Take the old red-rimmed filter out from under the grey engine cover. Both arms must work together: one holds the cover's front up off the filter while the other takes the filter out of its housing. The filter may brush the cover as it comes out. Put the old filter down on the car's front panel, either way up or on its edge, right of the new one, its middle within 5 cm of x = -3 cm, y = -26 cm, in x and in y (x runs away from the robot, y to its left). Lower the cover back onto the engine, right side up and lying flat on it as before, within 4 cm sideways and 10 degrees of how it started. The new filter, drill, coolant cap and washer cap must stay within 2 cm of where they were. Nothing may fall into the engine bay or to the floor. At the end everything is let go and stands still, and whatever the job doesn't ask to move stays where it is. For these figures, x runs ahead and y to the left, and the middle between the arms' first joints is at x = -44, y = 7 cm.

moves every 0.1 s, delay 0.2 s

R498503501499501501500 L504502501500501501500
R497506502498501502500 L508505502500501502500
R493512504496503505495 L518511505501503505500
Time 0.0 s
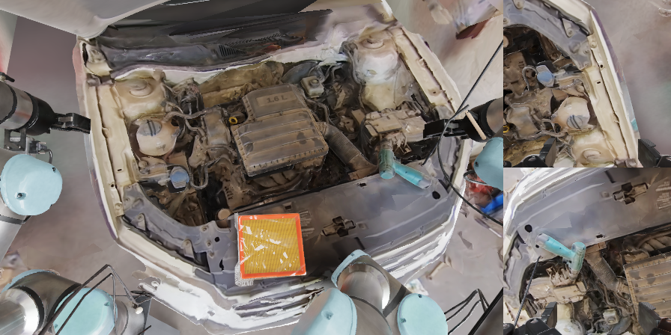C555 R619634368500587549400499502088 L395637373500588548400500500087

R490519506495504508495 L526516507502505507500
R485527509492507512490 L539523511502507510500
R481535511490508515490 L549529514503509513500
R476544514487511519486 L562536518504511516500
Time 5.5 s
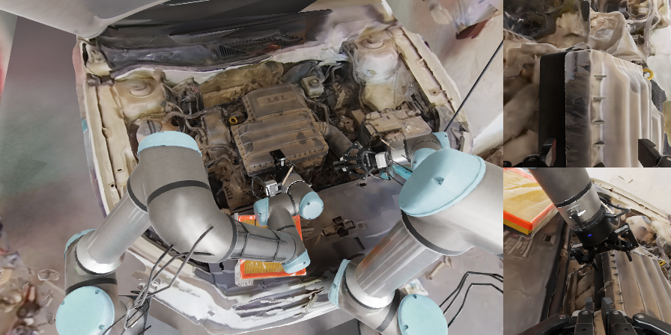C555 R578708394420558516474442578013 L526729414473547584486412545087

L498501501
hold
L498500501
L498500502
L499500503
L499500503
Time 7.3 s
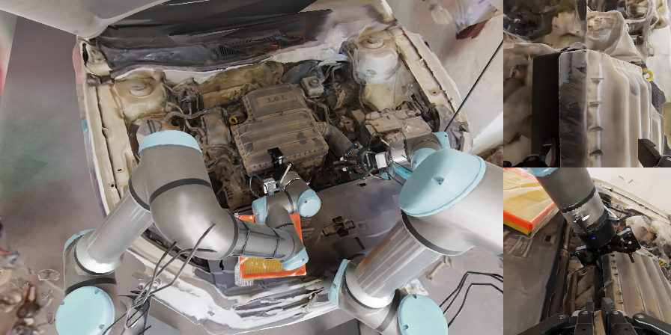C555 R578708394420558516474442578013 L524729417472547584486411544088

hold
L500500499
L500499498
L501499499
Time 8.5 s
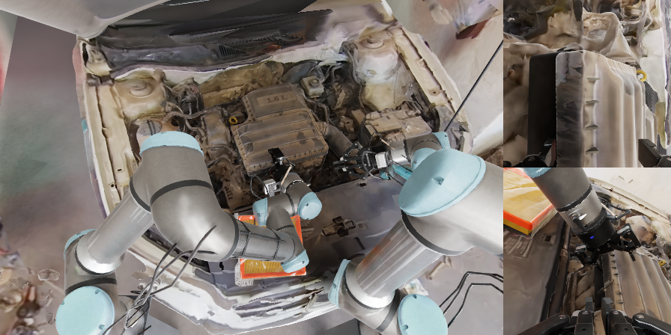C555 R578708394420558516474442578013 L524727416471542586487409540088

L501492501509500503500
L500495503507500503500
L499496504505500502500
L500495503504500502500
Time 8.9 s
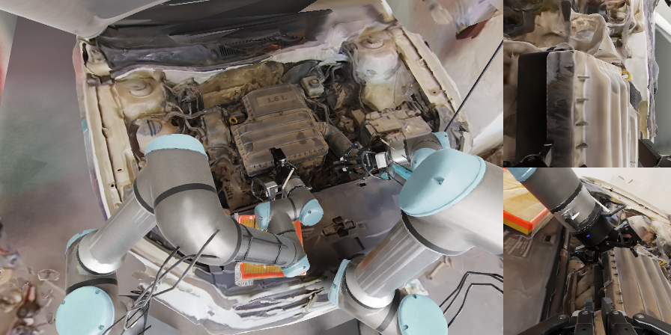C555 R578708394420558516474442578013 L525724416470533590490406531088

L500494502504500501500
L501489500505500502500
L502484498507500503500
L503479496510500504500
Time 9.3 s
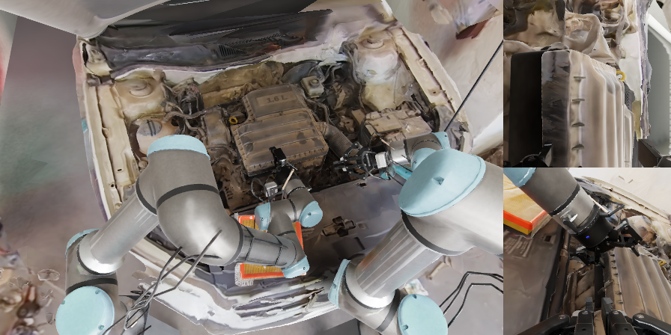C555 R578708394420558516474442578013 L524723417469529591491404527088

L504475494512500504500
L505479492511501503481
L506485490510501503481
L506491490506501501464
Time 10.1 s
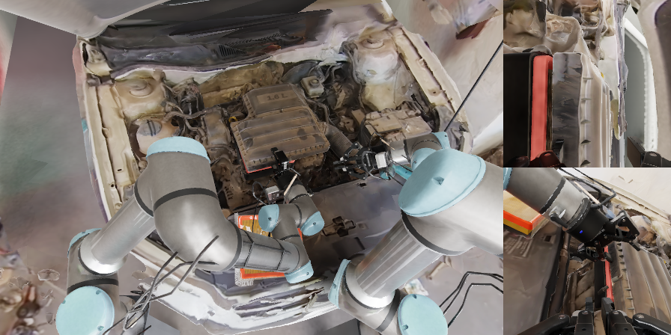C555 R578708394420558516474442578013 L525717413469515594496401515064

L504504494500500499475
L503504496500500499460
L503504497500500500464
L502504498500500500471
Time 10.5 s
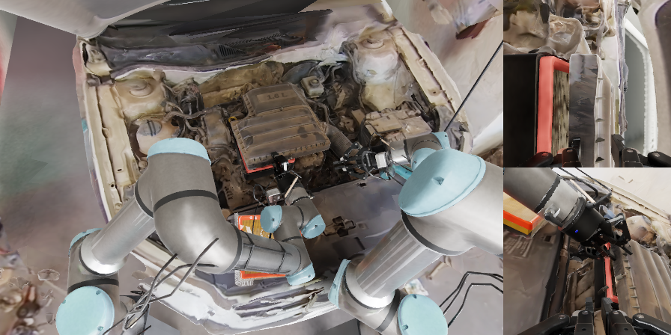C555 R578708394420558516474442578013 L526718412469515594495401515033

L502503499500500500474
L502498499498500500477
L502493500497500499477
L501481501493500498477
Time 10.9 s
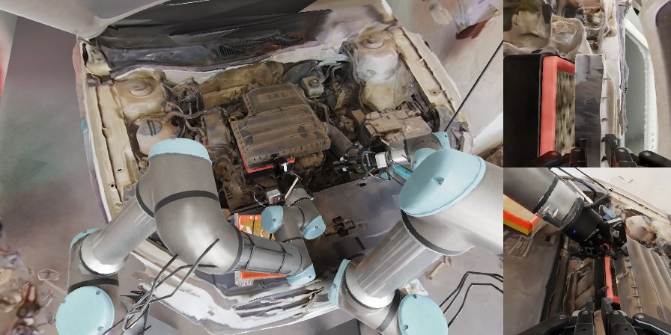C555 R578708394420558516474442578013 L526719411469515594495401515023

L500470503490500496490
L498456506486500494490
L496445510482500493490
R496501500 L495436514479500492490
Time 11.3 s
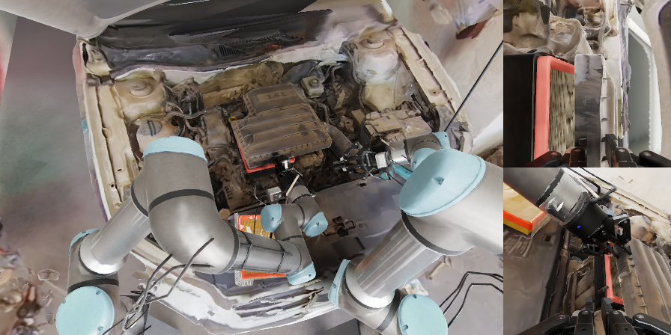C555 R578708394420558516474442578013 L527715412469520593494402519023

R491503500 L494430517477501491490
R479506500501500501500 L493427521476501490490
R468510500 L492426525475501490490
R453515501502500502500 L490427528475501490490
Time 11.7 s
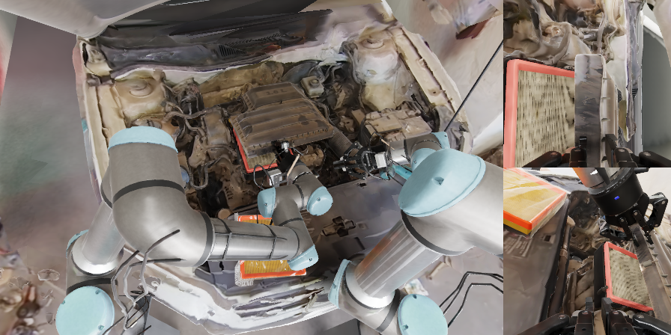C555 R577708395420558517474442577013 L525701415470537588489407535023

R441520501503500502500 L489429530476501490490
R431523501504500502500 L489437529478500491490
R424525501504500502500 L490444528481500492490
R422527501504500502500 L491456523485500494490
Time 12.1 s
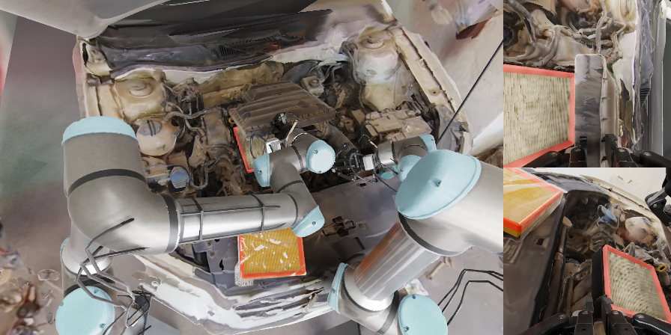C555 R567711395420557518475441576013 L523684421474557578483418554023

R422528502504500502500 L493466518488500495490
R427530503504500502500 L495477512492500497490
R432531504503500501500 L497486507495500498490
R441532506 L499492504
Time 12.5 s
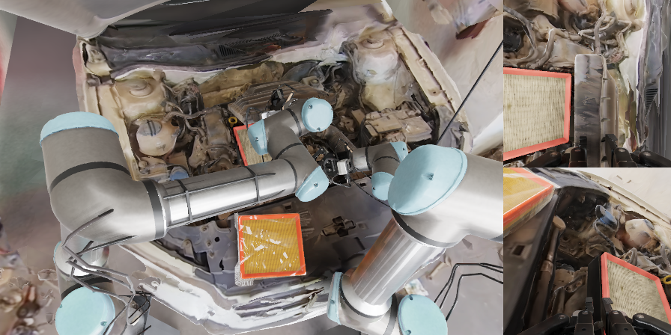C555 R549718397419555520476438574013 L521673427476568569479427565023

R448532508 L500495502
R458531509 L500497501
R466529511 L500498500
R475524510
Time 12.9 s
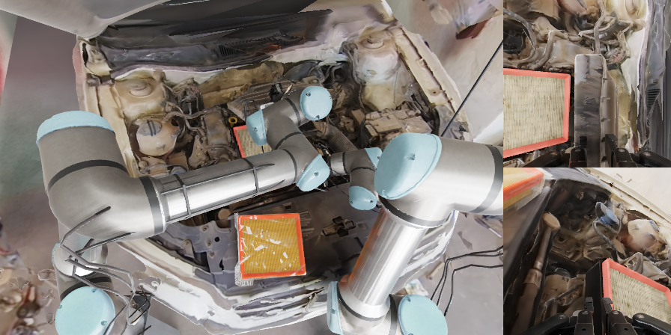C555 R535725399419554521476436573013 L521671428477571567478429567023

R481520509
R487515507
R491511505
R495507503
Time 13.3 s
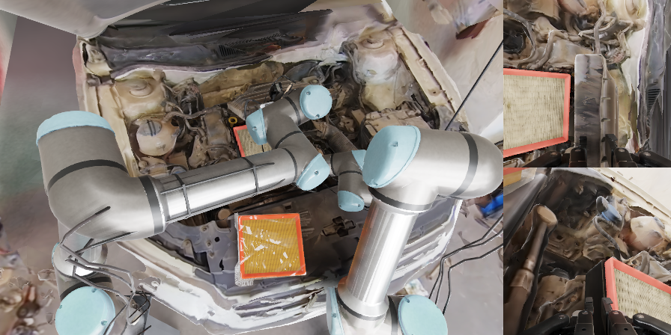C555 R528731402419554521476436573013 L521671428477571567478430567023

R497504502
R498502501
hold
hold
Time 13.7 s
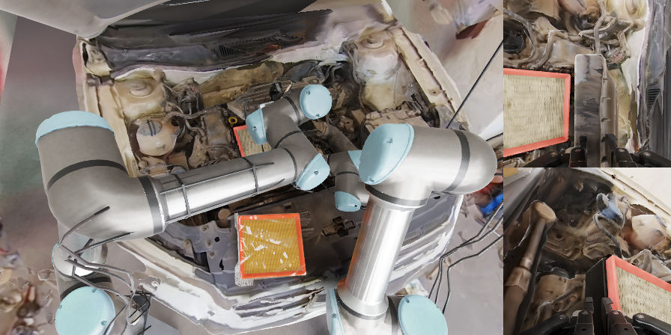C555 R527733403419554521476436573013 L521671428477571567478430567023

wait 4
R500501500
R499501501
R499501502
R499501503
R499501503500499501500
R498501503
R498501503
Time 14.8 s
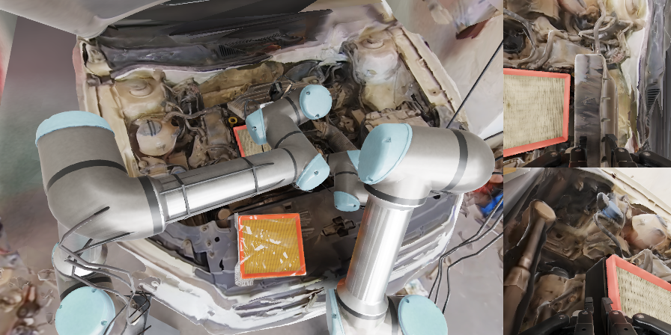C555 R526734403419554521476436573013 L521670428477571567478429567023

R498500503
R498500504
R498500503
R498500503
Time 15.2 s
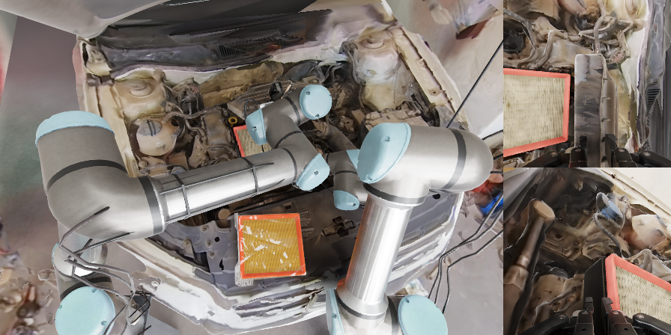C555 R526734404418554521476436573013 L521670428477571567478429567023

R498500503
R499500503
R499500503
R499500504
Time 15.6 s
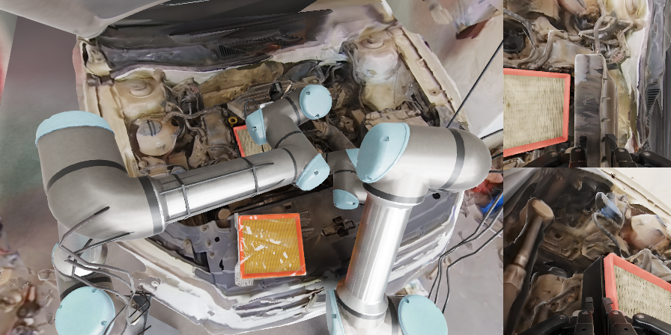C555 R525734405418554520476436573013 L521670428477571567478429567023

R499500504
R499500503
R499500502
R499500502
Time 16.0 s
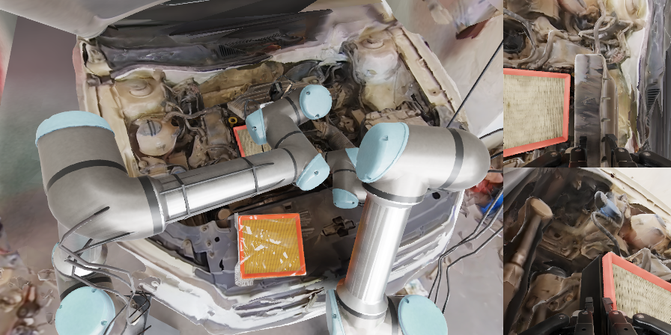C555 R525734406418554520476436573013 L521671428477571567478429567023

R499500502
R499499502
R500500500
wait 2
R501499498
R502499498
R502499497
R502498498
R502498499
R502498499
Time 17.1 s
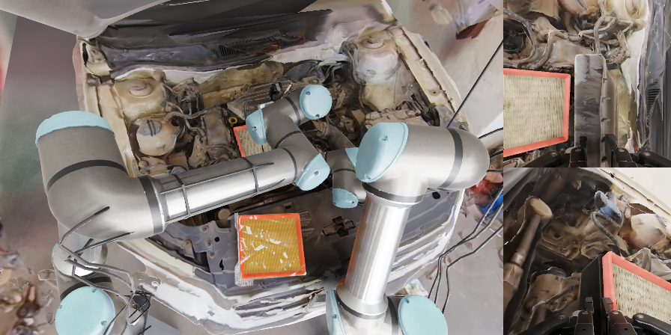C555 R525734406418554520476436573013 L521671428477571567478430567023

R501499500
R501499500
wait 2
R500499500
R500498501
R500498501500501500500
R500498501
R500499502
R500499502
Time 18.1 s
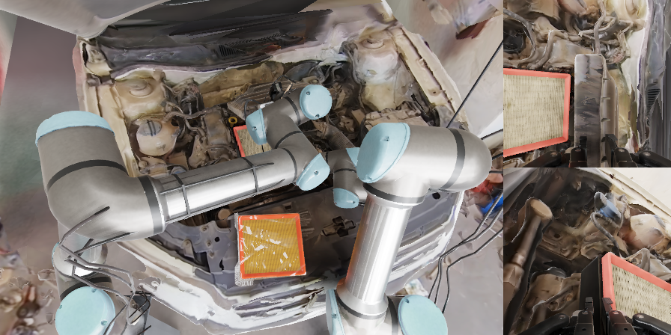C555 R525734406418554520476436573013 L521671428477571567478430567023

R500500502
R499500503
R499500503
R499500503
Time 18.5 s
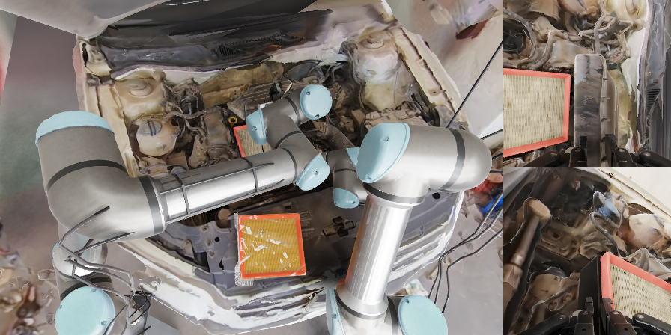C555 R526733406418554521477436573013 L521671428477571567478430567023

R499501502
R499501502
R499501502
R500500500
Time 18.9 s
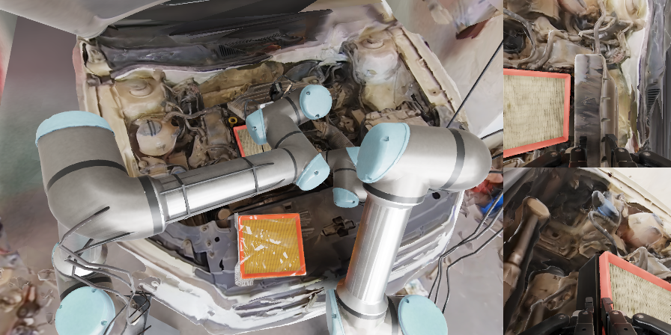C555 R526733407418554521477436573013 L521671428477571567478430567023

hold
R501500499
R501500498
R502499498
R502499498
R501500498
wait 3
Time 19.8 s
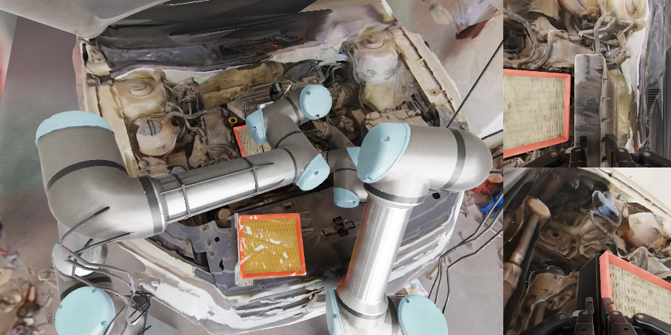C555 R526733406418554521477436573013 L521671428477571567478430567023

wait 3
R500503500
R500506501
R500506502
R500506503
R499504504
R499502504
R499501504
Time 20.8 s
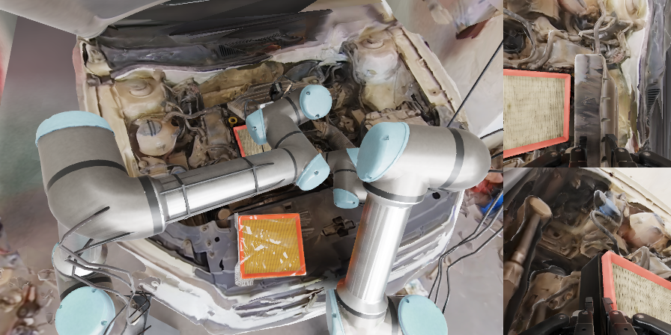C555 R526734406418554521477436573013 L521671428477571567478430567023

R499499504
R499498503501499500500
R499496503502499500500
R499494503505498501500
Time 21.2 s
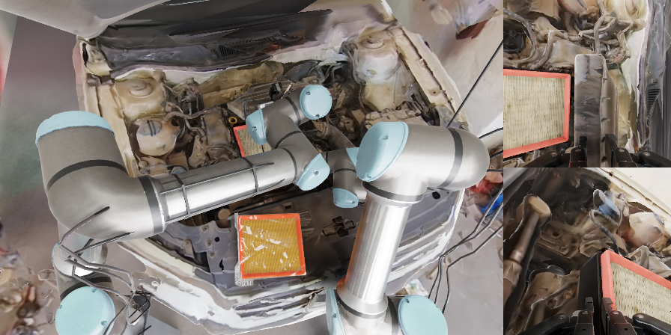C555 R526734407418554521477436573013 L521671428477571567478430567023

R499491503507497501500
R500488503510495502500
R500486502512494503500
R500483502514493503500
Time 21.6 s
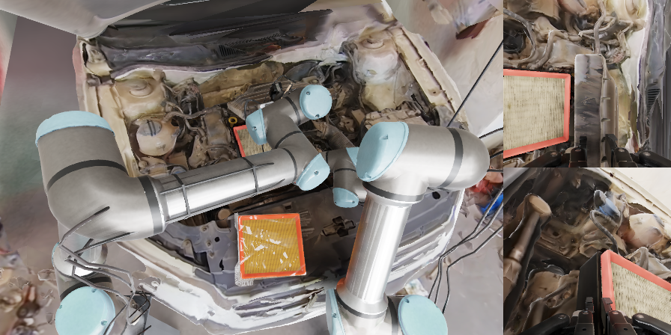C555 R526734407418553521476434571013 L521671428477571567478430567023

R500481502517492504500
R500478503521490505500
R500477504522490505500
R500479505522491504500
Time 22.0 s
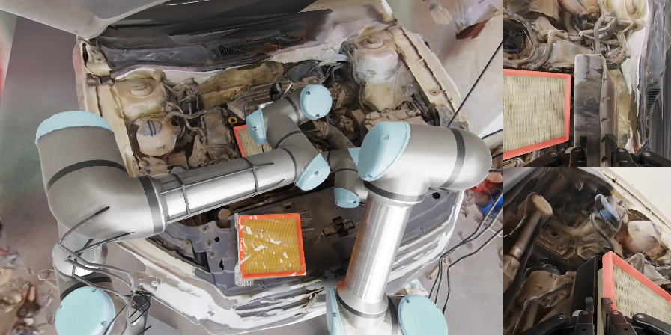C555 R526731407416550522474428564013 L521671428477571567478430567023

R500480505522491503500
R500480505524490503500
R500478507529488503500
R500479507529489503500
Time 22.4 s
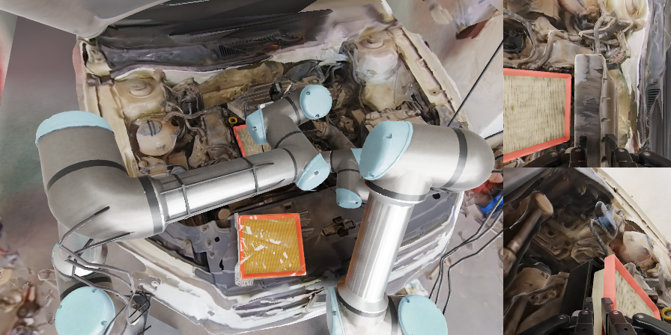C555 R526728408414545523472420553013 L521671428477571567478430567023

R499481507529489502500
R499479509534488502500
R499483509531489502500
R499486509529490501500
